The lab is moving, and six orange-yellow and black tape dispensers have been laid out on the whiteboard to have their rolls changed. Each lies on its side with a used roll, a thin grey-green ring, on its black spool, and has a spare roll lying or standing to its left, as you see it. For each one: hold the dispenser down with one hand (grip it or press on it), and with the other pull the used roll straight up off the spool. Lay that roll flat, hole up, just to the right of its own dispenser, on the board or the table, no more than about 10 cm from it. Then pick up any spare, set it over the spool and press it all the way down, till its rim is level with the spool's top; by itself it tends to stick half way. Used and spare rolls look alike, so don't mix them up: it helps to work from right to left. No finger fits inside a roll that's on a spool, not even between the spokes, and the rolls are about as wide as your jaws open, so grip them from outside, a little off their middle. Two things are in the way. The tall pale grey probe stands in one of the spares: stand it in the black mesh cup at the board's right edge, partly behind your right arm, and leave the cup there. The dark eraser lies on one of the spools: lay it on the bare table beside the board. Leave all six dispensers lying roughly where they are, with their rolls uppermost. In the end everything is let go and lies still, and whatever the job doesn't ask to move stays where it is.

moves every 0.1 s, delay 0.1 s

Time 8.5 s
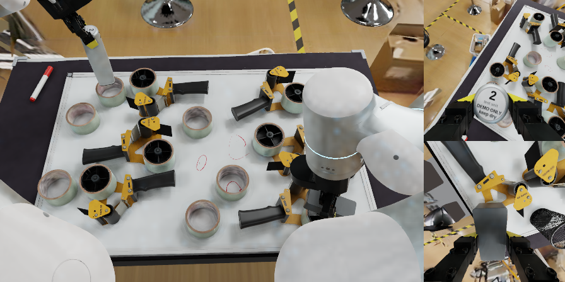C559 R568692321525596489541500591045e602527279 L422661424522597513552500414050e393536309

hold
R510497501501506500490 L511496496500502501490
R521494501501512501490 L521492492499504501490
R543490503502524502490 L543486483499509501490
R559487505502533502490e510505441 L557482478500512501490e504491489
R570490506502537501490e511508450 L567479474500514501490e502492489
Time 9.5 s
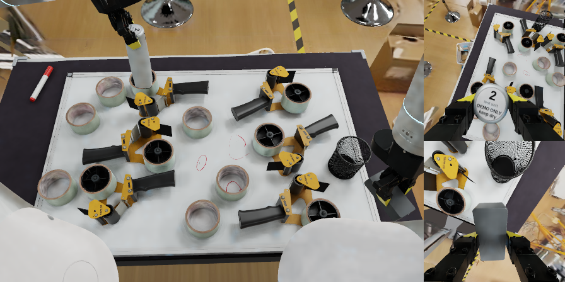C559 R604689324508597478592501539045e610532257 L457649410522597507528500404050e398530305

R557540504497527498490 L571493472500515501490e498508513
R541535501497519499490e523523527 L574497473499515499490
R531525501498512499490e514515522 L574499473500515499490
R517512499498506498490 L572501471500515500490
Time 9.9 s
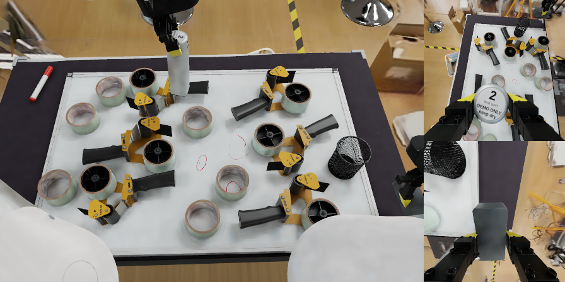C559 R620701326500597474600502508045e619541264 L480646402522597503511500401050e399531308

R506505498 L572502470499516500490e509516531
L572502470499516500490e507522536
L575498473499515498490
L574499474500515498490
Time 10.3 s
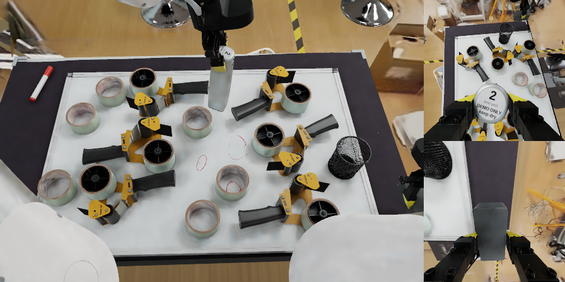C559 R624704326501596472600500502045e621543268 L510647389521598497488499401050e405536321

L572504473500515498490e523525539
L571507471499515498490e523533543
L574506472499515497490
L572505473500514497490
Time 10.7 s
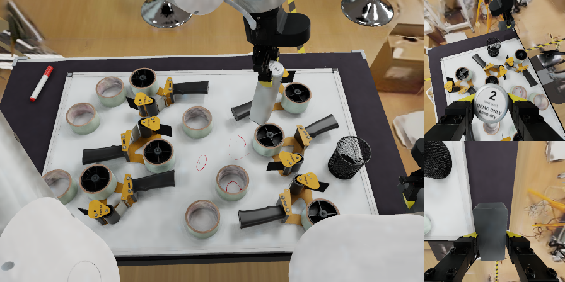C559 R624704326501596472600500502045e621542268 L537649379522597492469499405050e414545335

L570506473500514498490e536539539
L554504478499511498490e525541534
L545499484498508496490
L523497494500503498490
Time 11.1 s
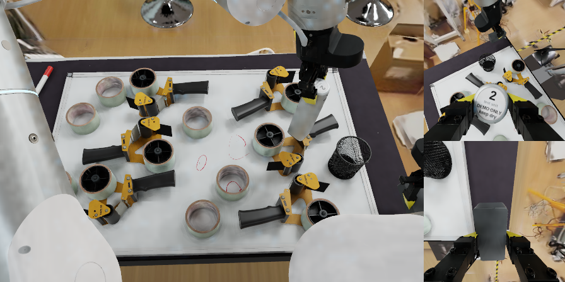C559 R624704326501596472600500502045e621542268 L558652371521597488454499411050e426556347

L509499498e503509506
L502500499e499507503
L502500499
L501502499
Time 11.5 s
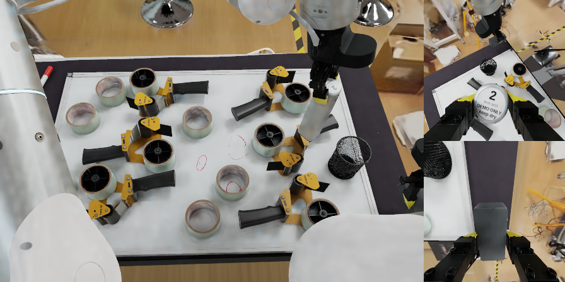C559 R625704326501596472600500502045e621542268 L563651370522597488452500412050e428560349

L500502499
L500502499
hold
hold
hold
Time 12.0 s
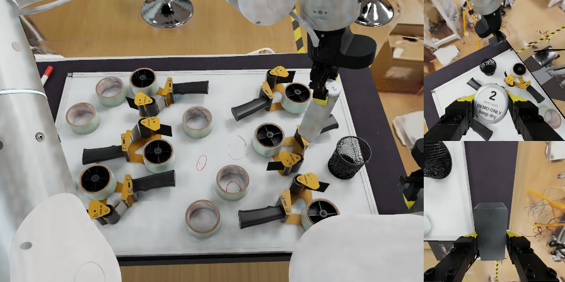C559 R625704326501596472600500502045e621542268 L563651369522597488452500412050e428560350

hold
L510500496
L520500493
L539499486e524532519
L553497482e534546524
R500510500 L559493480498502496490
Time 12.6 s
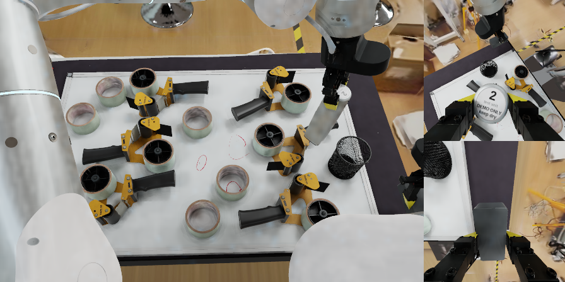C559 R625704326501596472600500502045e621543268 L571653366520597489453499412050e435567354

R500519500 L553491483499502496490
R499530498 L537494490
R501535499 L528494491e519540510
R501528498 L516504496e510537508
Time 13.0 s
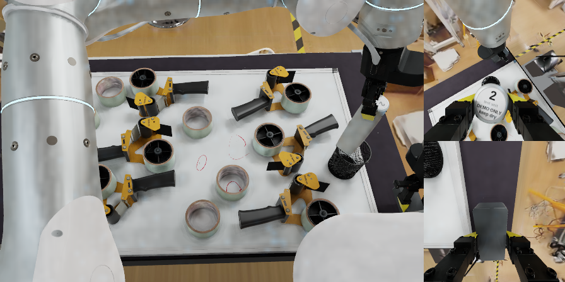C559 R624712326501596473600500502045e624548272 L588653361521597489452500413050e447581359

R502519499 L514512494498500498490
R503510500 L503532498
R501506500 L500543499
R501502500500499500525 L497549499e501518502
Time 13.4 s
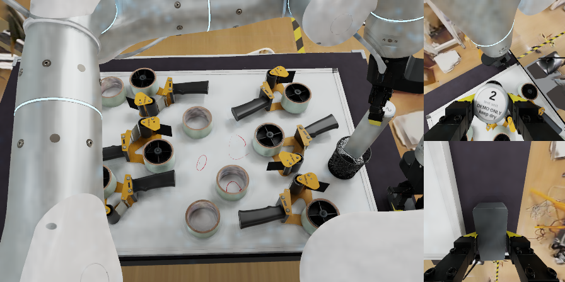C559 R624719326501596472600500502045e628553275 L592659360524596488452501412050e450591361

R500501500500499500525 L496550497e502521502
R500501500500500500518 L499536496
L497527499
R500490500 L499512500
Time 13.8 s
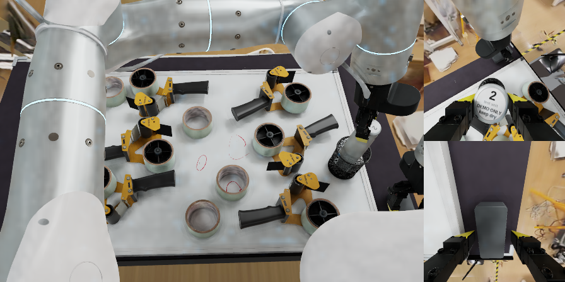C559 R625719326501596472600500503069e628554275 L592674360522597488452500412050e451596362

R500479500 L499506501
R500458501 L500502500500500500538
R498444501 L500501500500500500538
R487445502504491506500e470463464 L500501500500500500529
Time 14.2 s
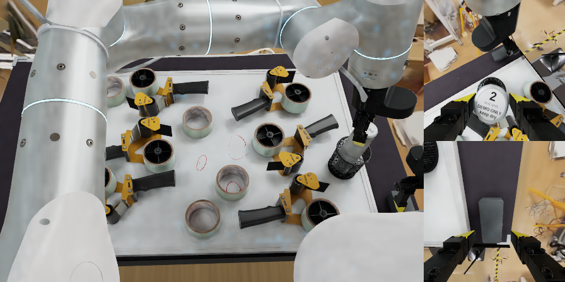C559 R625708325501596471600500503069e623546270 L592677360522597488452500412068e451597362

R473453501506482512500e476476454 L500501500500500500509e499506500
R454469493510471519518 L499492500e497504500
R441479495516461524518 L498487498
R434491492519459525510 L495473498501504500500
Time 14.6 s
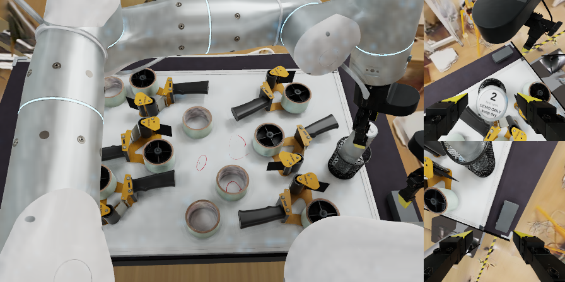C559 R614692324490597480590518541081e616540251 L592675360523597488452500412086e450597362

R434496493522458524500 L493459496502508499500
R435504493524460521500 L479459488507523498480
R437509494526462519500e508543456 L466468480511537498480
R449509495521472515500e506529476 L452482471512545500489
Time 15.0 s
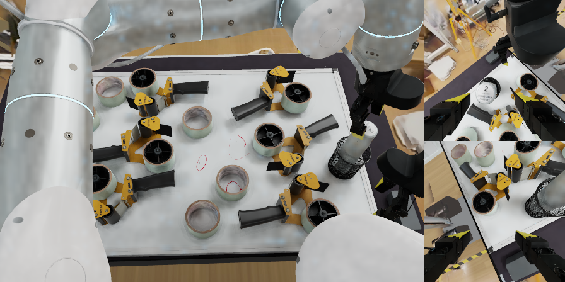C559 R589692322467594497537516591086e620555225 L586662356521597488431506428073e445592361

R463510492513482510500 L446488468512549500500
R481506495506492505500 L443495467511549501500
R493501498 L443499467510550502500
Re499485512 L443503466509550503500
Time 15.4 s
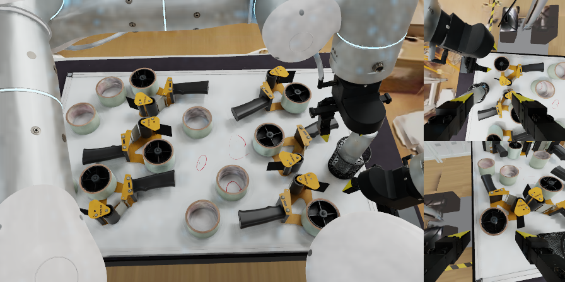C559 R576696320455589503513503599086e622564219 L569657346515598492402514486068e433582359

Re499482516 L443504467509549502500
R498502496 L448518470507544502500
R497501497 L452532472506540503500
L456552474504536504500
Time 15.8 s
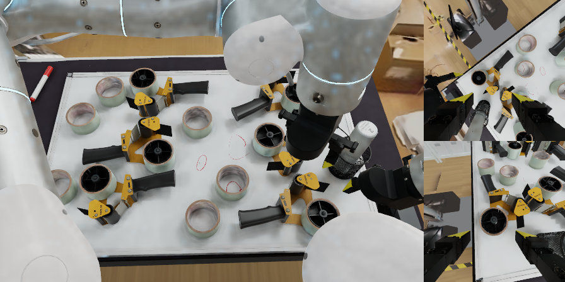C559 R576695320455589503514503599086e622560223 L547661333508600497423508563068e419575354

R501499502e499486514 L459561475503532504500
Re499485516 L459566476502531505500
R498502496 L459566476501531505500
L468551480500522505500
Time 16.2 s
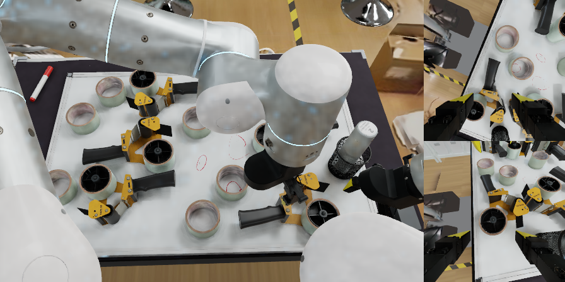C559 R577695320455589504514503599086e622557225 L533683325504600500463501593068e417574353

L475538484500515504500
Re499491509 L490517491500508501500
Re499492509 L494507495
R500501498
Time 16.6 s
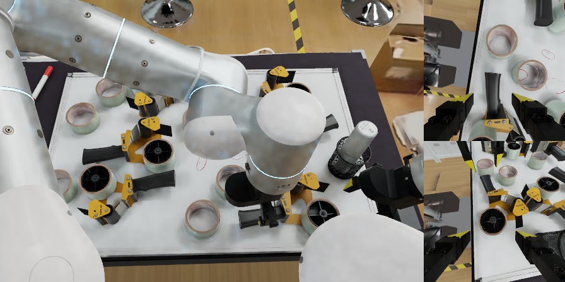C559 R577695320455589504514503599086e622556227 L525695320500600500481500598068e419575353

hold
hold
hold
hold
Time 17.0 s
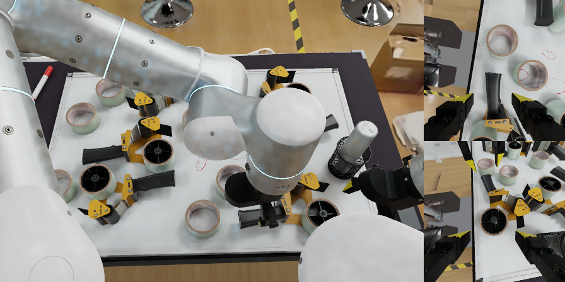C559 R577695320455589503514503599086e622556227 L525695320500600500481500598068e419575353

hold
hold
hold
R500506500 L500506500
R500511500 L499512501
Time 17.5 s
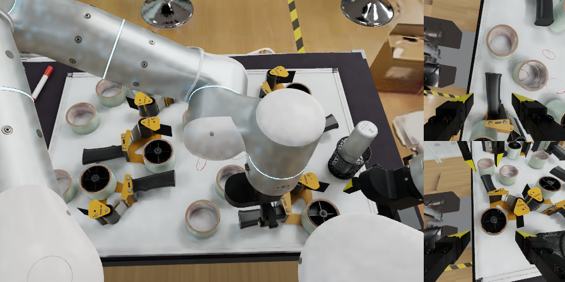C559 R577696320456589504514503599086e622556228 L525696320500600500481500598068e419576354

R500523499 L498524501
R502531500 L498532502
R500532498e520521522 L496533501
R500528498e517518520 L497529501
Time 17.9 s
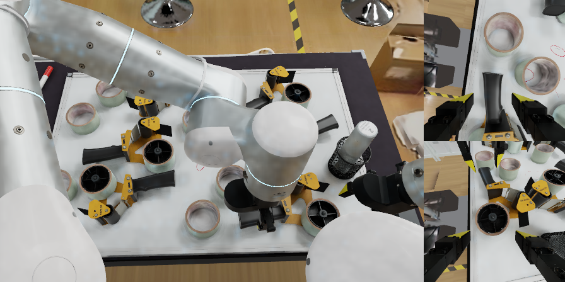C559 R577704320455589504514502599086e628562233 L526704320501600500481500598068e423578355

R496522497 L498521501
R494517499 L499515500
R491512500 L500508500
R489510501 L500505500
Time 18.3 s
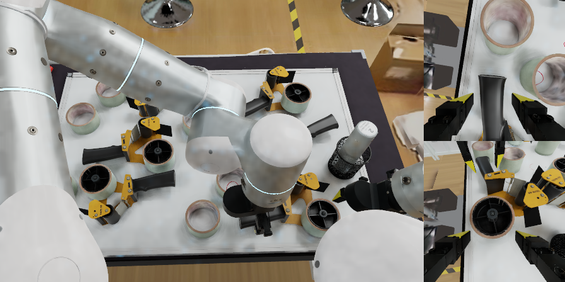C559 R575712320455589504514503599086e633568239 L525712320500600500481500598068e427581357

R491507500 L500502501500500500460
R494505500 L500501501500500500460
R498503500500500500461 L500501501500500500467
R499501500500499500461 L500501501500500500479
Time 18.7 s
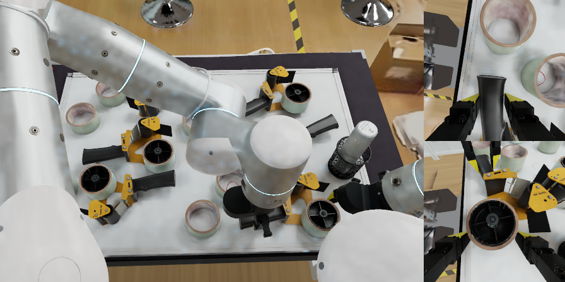C559 R572714321455589504514503599085e635571242 L525713320500600500481500598042e427581357

R499501499500499500466 L500500501500500500479
R499501499500500500466 L500500501500500500479
R499501499500500500466
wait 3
R500496499
R500490499
R500480500
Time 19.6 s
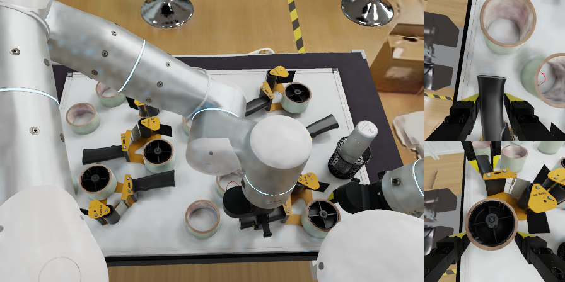C559 R572714320455589504513503599083e634569242 L525713320500600500481500598042e427581357

R500473502
R500466503
R500463503
R514461509501506499490
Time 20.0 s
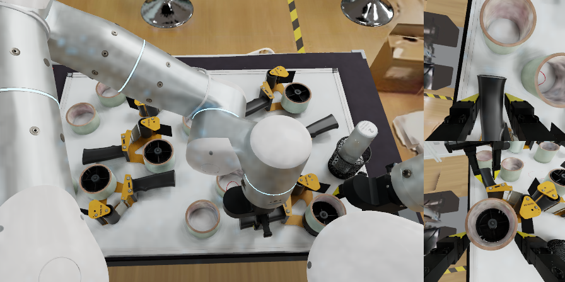C559 R572705320455589503513504599083e629562237 L525713320500600500481500598042e427581357

R527461514501511498490
R548476522502518497490 L499500500500500500526
R560490527503524496490e492494493 L499500500500500500526
R554502521502520497490e501500502 L500500500500500500519
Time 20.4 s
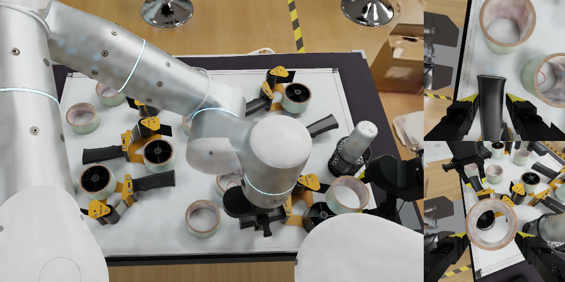C559 R585691327459590513533502594083e620552228 L525713320500600500481500598055e427581357

R538509511500513499490
R517507505500506500490 L500495499
R507503501 L500490499
L501473499
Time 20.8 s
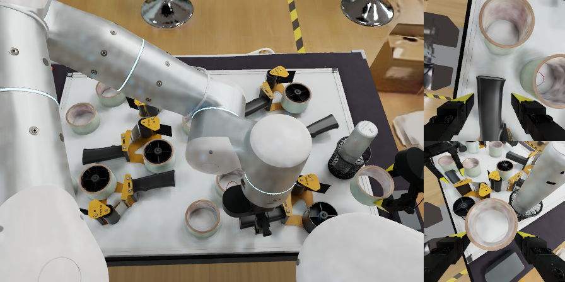C559 R598693332463591520548500588083e621553229 L524712321499600500481500598066e426580356

L501460499
Re499495506 L492456501
Re499494507 L479459502
R498501499 L459477503501500499522
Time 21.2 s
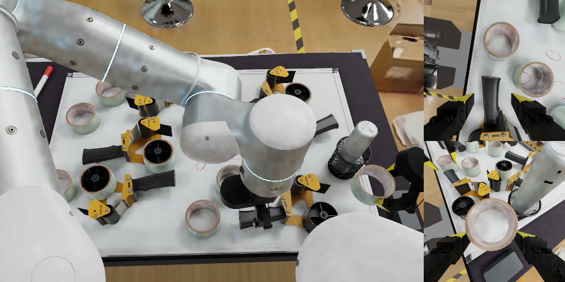C559 R599693332463591521548500588083e621553229 L522698321500600499481501598066e417574352

L447492503501499500522
L449505500500499502512
L464507499
L482505498
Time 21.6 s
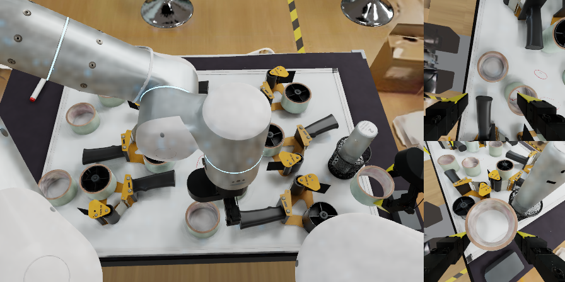C559 R598693332463591520548500588083e621552230 L507695323500600501481499598086e403565343

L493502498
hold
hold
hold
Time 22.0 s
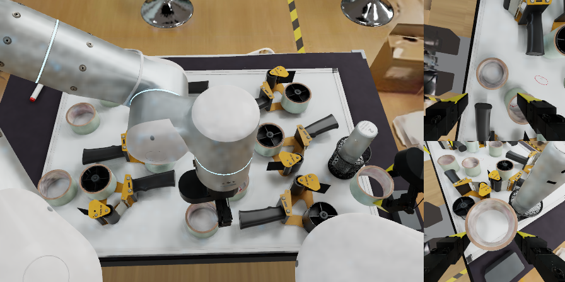C559 R598693332463591520548500588083e621552231 L502696322500600500481500598086e401564341

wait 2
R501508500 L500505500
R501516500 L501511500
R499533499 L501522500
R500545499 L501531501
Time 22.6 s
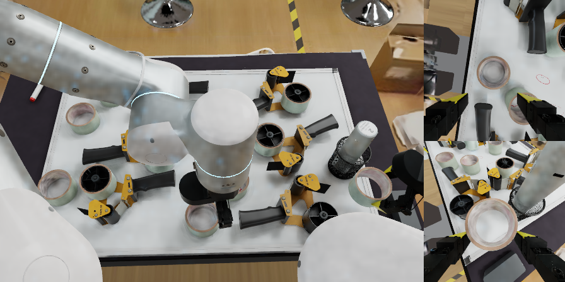C559 R598697332464591521548499588083e624556233 L503698322501600501481499598086e402565342

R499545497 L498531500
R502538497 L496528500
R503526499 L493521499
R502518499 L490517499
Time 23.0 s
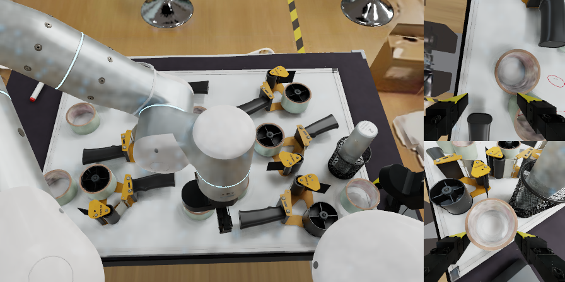C559 R598713332463591521548500588083e632567239 L503708322501600500482500598086e408568347

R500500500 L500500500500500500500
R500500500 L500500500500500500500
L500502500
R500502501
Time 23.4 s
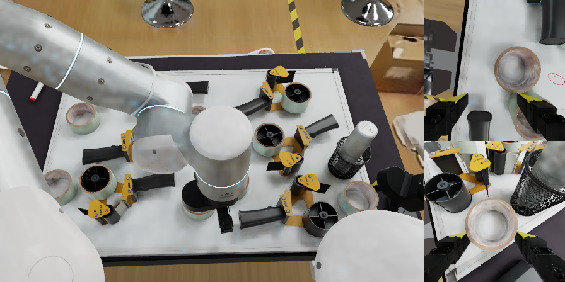C559 R598715332463591520548500588083e634569241 L504708322503600501482500598087e408569347

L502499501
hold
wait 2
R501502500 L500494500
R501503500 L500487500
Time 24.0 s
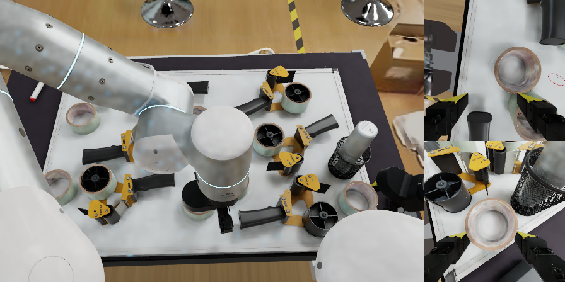C559 R598715332463591520548500588083e634569241 L504708322502600501482500598087e408568347

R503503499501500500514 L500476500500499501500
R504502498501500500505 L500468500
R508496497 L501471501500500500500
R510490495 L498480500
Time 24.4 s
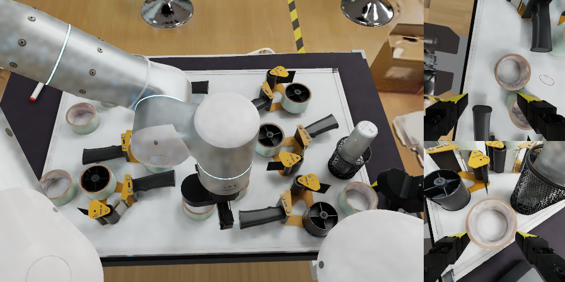C559 R599716331463591521548499588086e634570239 L503699322500600500481500598087e404565343

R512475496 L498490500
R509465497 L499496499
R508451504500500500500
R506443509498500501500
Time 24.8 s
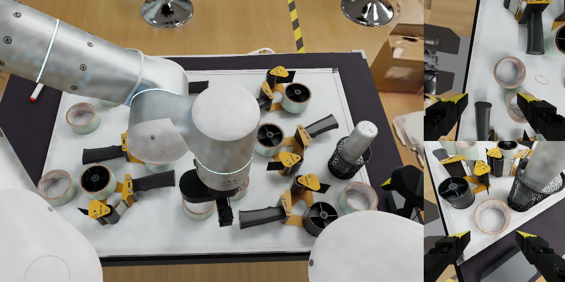C559 R603706329463591520548501588086e628561234 L503696322500600500481500598087e401563341

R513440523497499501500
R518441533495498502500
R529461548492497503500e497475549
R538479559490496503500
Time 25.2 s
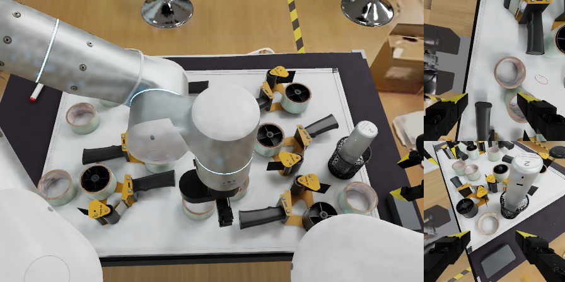C559 R607684337457590512547511588086e619547237 L503696322500600500481500598087e401563341

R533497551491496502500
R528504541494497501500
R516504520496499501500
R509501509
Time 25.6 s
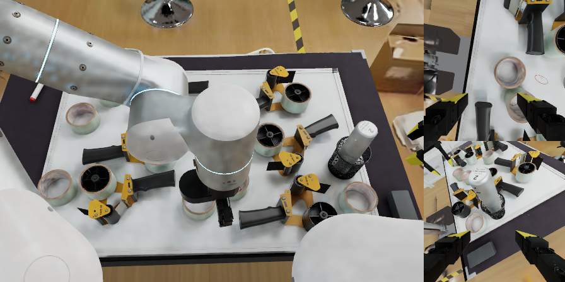C559 R617682354453588499542523588086e623546258 L503696322500600500481500598087e401563341

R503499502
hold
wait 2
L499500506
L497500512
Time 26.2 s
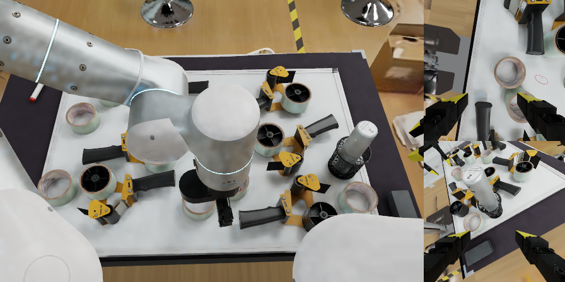C559 R618683355453588499542524587086e624547261 L503695322500600500481500598087e401563341

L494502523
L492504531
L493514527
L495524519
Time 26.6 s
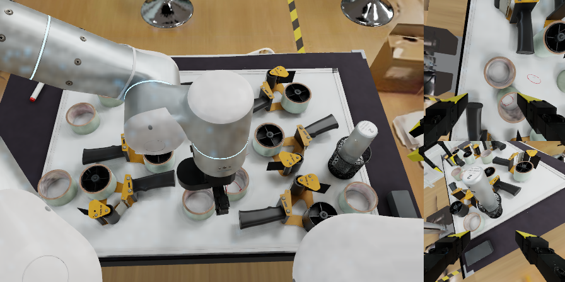C559 R618682355453588499542524587086e624547261 L501696329500600500482500598087e399562339

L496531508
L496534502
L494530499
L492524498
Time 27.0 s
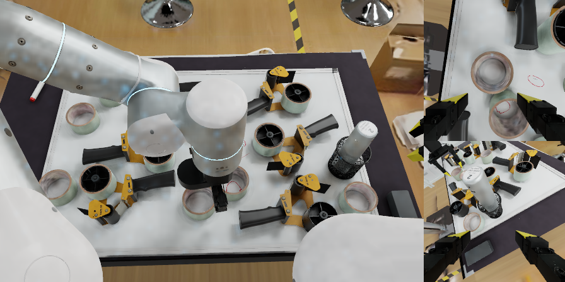C559 R618682355453588499542524587086e624547261 L501705334501600501481500598087e403566343

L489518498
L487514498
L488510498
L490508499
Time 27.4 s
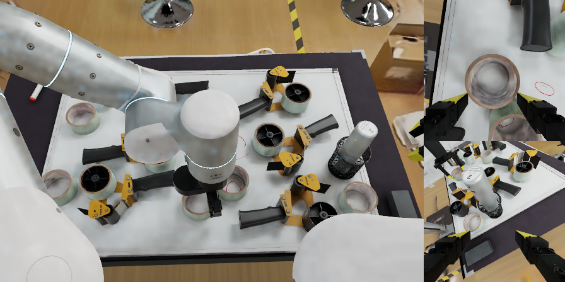C559 R618682355453588499542524587086e624547261 L498712333501600500481500598087e406568345

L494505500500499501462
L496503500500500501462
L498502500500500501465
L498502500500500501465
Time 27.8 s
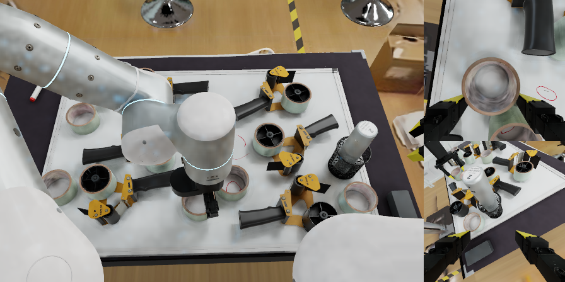C559 R618682355453588499542524587086e624547261 L496714333500600500480500598084e406568345

L499494500500500500465
L499485500
L500464500
L502447501
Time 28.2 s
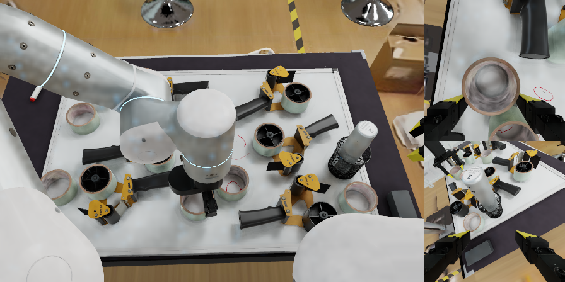C559 R618682355453588499542524587086e624547261 L495710333499600499480500598084e403565343

L505448502
L505458502
L503478500
L502491501
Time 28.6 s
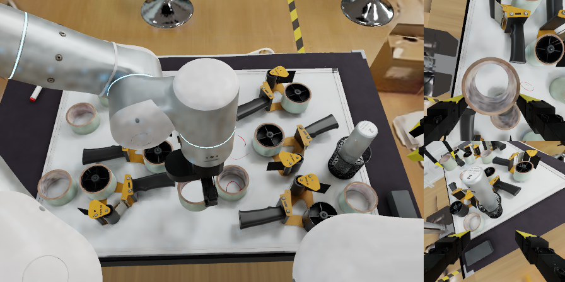C559 R618682355453588499542524587086e624547261 L495693333500600500480500598084e394559334

hold
hold
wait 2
L513497498
L526494496
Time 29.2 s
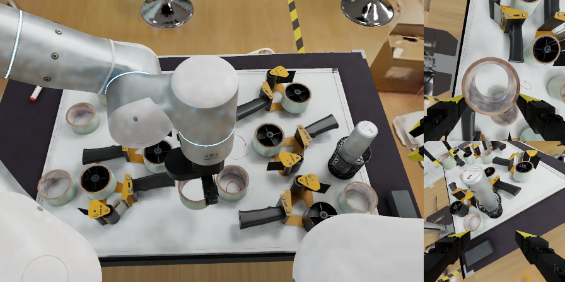C559 R618682355453588499542524587086e624547261 L496692333500600500480500598084e394558334

L551489493500502500490
L568486491500503500490
L582486490500504499490
L585490490500503499490
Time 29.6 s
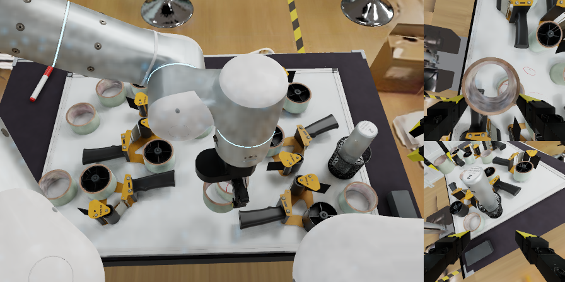C559 R618682355453588499542524587086e624547261 L514688330497600499480500598084e407565344

L587494490499503498490
L587496489499503498490
L585502489
L586505487499502498490
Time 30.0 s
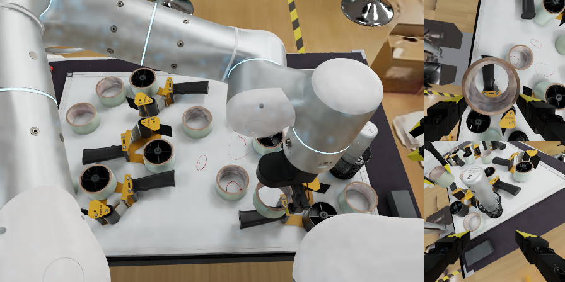C559 R618682355453588499542524587086e624547261 L544687326495600499483500599084e432581358

L578510487498502498490
L573514488498501498490
L547515492
L526513493
